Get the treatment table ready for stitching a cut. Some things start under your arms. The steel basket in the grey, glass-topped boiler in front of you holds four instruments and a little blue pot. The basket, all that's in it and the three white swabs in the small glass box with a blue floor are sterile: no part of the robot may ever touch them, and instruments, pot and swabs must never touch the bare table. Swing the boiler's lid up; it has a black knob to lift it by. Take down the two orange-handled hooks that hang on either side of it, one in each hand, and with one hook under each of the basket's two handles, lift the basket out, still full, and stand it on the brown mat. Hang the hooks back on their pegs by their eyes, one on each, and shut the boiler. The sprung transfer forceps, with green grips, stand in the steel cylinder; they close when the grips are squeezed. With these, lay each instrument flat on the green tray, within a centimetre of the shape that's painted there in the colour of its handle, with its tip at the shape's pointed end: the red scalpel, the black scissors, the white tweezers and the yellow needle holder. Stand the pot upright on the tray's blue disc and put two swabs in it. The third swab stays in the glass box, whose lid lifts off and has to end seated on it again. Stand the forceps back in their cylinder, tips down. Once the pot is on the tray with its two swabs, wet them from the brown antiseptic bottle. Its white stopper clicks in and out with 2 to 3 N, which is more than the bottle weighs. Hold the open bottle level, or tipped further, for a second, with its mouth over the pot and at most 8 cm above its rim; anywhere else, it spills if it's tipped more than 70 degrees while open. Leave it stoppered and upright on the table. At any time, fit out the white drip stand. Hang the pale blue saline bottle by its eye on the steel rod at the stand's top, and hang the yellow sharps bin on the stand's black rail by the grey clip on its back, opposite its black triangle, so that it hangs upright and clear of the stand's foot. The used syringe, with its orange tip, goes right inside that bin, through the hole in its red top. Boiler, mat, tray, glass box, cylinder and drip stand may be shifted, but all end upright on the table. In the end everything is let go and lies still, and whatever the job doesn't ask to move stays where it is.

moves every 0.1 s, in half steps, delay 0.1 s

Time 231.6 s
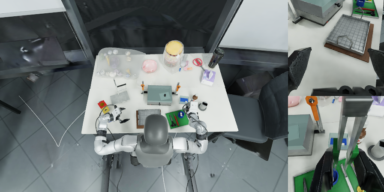C562 R578751366510546588599500488026e585750292 L466766352582542538542500409084e432741288

R589494529500522500500
R589494529500522500500
R588494531500522500500
R586492531502522498500
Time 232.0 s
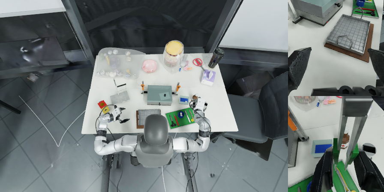C562 R592751371520547586597500477026e586747295 L466766352582542538542500409084e432741288

R587494529502522500500
R579492528502518500500
R569492524500516498500
R558492519500514498500
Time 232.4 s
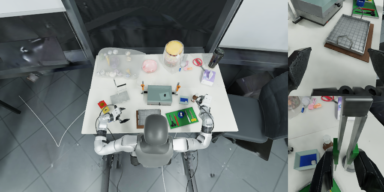C562 R605751376529547583594501466026e588743298 L466766352582542538542500409084e432741288

R543492512502510498500
R535496509502508498500
R529496508502508498500
R527494508502508498500
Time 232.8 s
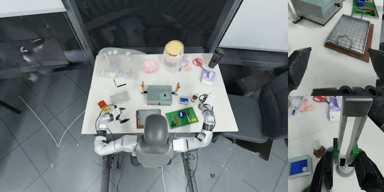C562 R611752379534548581592501462026e588741301 L466766352582542538542500409084e432741288

R525494508504506499500
R523494507504504499500
R523492507505504497500
R523492507503506496500
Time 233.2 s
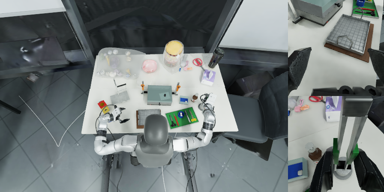C562 R614754380535548580591501459026e588741302 L466766352582542538542500409084e432741288

R519490507503506496500
R514488504
R510486503
R508486503
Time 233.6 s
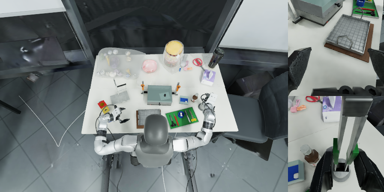C562 R616755380537548579590500457026e588741303 L466766352582542538542500409084e432741288

R506486503
R506484503
R506488501
R504492501
